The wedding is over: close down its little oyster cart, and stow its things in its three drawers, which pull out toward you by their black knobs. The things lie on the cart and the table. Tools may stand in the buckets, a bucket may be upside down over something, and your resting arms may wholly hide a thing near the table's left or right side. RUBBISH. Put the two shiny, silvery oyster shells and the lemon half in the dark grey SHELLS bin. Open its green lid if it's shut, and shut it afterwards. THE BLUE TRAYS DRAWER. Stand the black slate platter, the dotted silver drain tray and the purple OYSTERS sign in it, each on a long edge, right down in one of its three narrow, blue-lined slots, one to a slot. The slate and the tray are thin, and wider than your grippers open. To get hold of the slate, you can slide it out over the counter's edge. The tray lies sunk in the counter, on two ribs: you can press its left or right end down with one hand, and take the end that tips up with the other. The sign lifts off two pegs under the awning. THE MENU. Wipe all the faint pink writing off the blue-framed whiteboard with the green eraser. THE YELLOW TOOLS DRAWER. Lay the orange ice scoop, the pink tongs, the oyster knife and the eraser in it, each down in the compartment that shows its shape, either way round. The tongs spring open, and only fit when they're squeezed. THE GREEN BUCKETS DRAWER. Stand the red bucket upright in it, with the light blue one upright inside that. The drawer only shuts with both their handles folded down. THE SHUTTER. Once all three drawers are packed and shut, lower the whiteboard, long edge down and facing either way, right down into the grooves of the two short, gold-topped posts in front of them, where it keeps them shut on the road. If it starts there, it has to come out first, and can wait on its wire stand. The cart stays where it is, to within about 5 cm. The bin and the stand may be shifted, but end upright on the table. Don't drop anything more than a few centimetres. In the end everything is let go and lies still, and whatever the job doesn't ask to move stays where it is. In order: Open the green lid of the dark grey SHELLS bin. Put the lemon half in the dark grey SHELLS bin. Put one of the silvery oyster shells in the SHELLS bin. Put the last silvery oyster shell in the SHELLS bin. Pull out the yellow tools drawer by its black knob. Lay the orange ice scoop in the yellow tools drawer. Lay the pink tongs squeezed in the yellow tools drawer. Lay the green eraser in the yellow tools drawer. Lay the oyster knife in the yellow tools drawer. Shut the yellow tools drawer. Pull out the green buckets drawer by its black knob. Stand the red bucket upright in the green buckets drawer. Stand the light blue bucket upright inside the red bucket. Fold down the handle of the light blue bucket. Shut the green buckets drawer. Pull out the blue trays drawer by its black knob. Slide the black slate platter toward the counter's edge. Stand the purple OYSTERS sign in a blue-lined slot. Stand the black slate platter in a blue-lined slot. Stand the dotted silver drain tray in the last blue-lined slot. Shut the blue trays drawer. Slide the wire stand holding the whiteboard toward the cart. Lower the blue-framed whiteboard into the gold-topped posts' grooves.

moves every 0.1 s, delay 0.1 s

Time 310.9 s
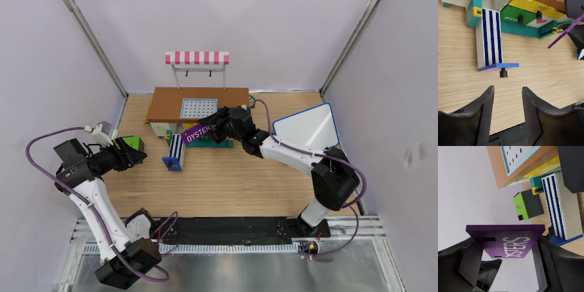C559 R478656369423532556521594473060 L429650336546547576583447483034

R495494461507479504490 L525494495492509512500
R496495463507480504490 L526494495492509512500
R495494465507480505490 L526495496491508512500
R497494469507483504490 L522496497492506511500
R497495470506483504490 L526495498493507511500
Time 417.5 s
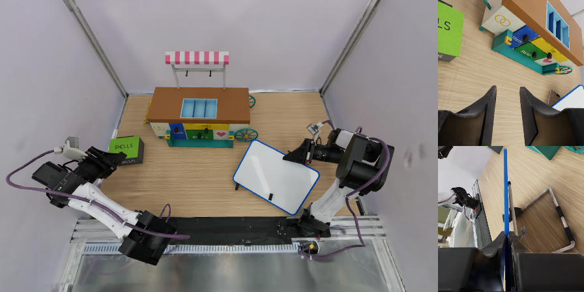C559 R560678345404516523526581552006 L409652336523531592575434504028

R501494507
R502492510
R503490513
R504488516
R504488517
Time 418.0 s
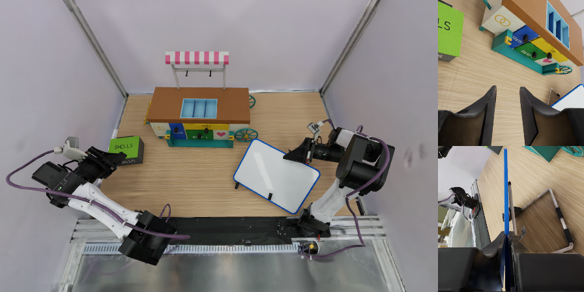C559 R561677346404517523527580554006 L409652336523531592575434504028

R502486518
R501484519497500502495
R500483519497500502495
R499482519496501503495
R499481519495501503495
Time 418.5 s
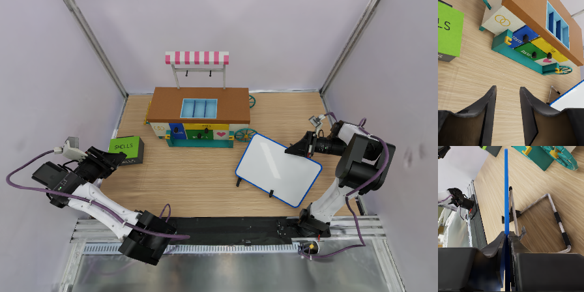C559 R562673351404518523529577557006 L409652336523531592575434504028

R498480519495502504495
R498482516495502504495
R498486511494502505495
R497488507494502506495
R497488506494502506495
